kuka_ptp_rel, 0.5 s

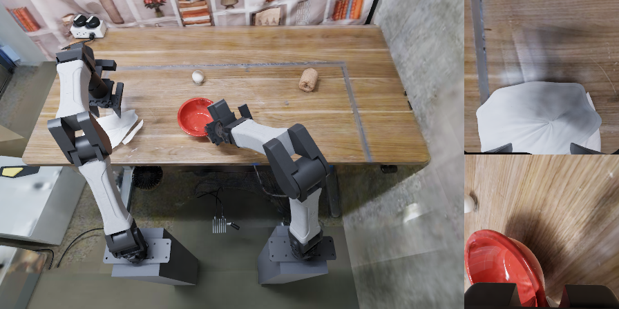R joints 34 111 69 -9 6 93, 395 47 46, 58 26 -77, -66 -39 -64, 11. L joints 16 137 136 -78 1 18, 444 391 96, 19 4 -98, -3 -100 -5, 73. Camera -121 -48 858, 46 1 -89, -1 -100 -1

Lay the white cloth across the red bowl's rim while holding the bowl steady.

R: GRIP(0.0)
L: PTP_REL {A1 -4.62, A2 1.66, A3 0.64, A4 -1.54, A5 -1.13, A6 -4.54}
L: GRIP(73.9)
